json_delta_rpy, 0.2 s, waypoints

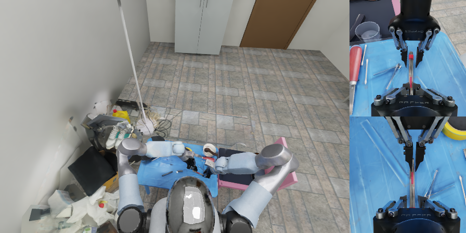R 352 -191 18, 10 24 -96, 92 -38 0, 23. L 376 -137 39, -22 -53 -82, -92 38 0, 7. Camera -46 48 1253, 62 0 -79, 2 -100 2

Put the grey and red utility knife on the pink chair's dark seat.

{"right": {"position": {"x": 1.2, "y": 2.0, "z": -1.9}, "rotation": {"roll": 0.1, "pitch": -0.1, "yaw": -0.1}}, "left": {"position": {"x": -2.8, "y": -3.7, "z": -7.3}, "rotation": {"roll": 0.2, "pitch": -0.2, "yaw": -0.2}, "grip": 0.06}}
